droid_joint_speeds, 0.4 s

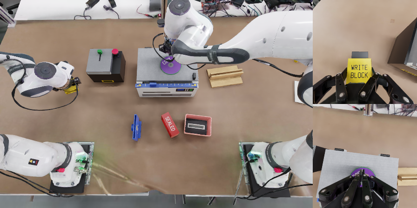R joints 34 29 15 -92 -21 129 51, 523 -27 212, 20 2 -98, 12 -99 0, 2. L joints -13 -3 22 -161 71 166 -85, 392 564 86, 25 27 -93, 42 -90 -15, 73. Camera -14 35 938, 32 2 -95, 0 -100 -2

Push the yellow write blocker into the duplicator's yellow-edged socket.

[0.00, 0.00, 0.00, 0.00, 0.00, 0.00, 0.00, 0.98, -0.13, -0.14, -0.12, -0.14, -0.15, 0.01, 0.19, 0.62]
